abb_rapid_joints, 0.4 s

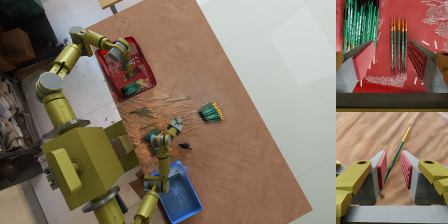R joints -63 104 -154 83 2 -86 -141, 524 -25 25, 39 21 -90, 47 -88 0, 20. L joints -134 -45 143 -115 -73 108 115, 349 433 122, -20 -2 -98, -11 99 0, 48. Camera 426 -26 1287, 4 7 -100, 89 -46 0
T_ROB_R: MoveAbsJ [-63.1,104.3,-153.6,83.0,1.9,-86.4,-141.5], vmax, fine, tool0;
T_ROB_R: g_MoveTo 19.8;
T_ROB_L: MoveAbsJ [-133.9,-45.1,142.7,-114.7,-73.1,108.3,114.5], vmax, fine, tool0;
T_ROB_L: g_MoveTo 48.1;

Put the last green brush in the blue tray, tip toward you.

T_ROB_R: MoveAbsJ [-61.5,107.9,-152.7,79.3,1.8,-89.6,-137.7], vmax, fine, tool0;
T_ROB_R: g_MoveTo 21.6;
T_ROB_L: MoveAbsJ [-134.7,-45.0,143.7,-114.2,-73.4,107.9,114.5], vmax, fine, tool0;
T_ROB_L: g_MoveTo 51.0;
